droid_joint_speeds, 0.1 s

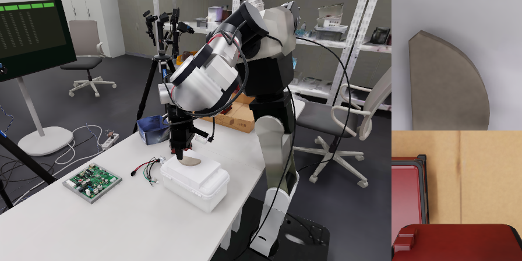R joints 0 -88 13 -118 -71 62 31, 220 -398 205, -1 0 -100, -100 -1 1, 72. L joints 23 73 -4 -141 -129 -72 33, 110 330 193, -6 -1 -100, -24 97 0, 67. Camera -332 924 745, 46 -71 -53, -84 -54 0

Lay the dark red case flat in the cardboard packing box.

[0.00, 0.00, 0.00, -0.01, 0.01, 0.00, 0.01, 0.65, -0.12, 0.07, 0.08, 0.07, 0.32, -0.09, -0.02, 0.24]
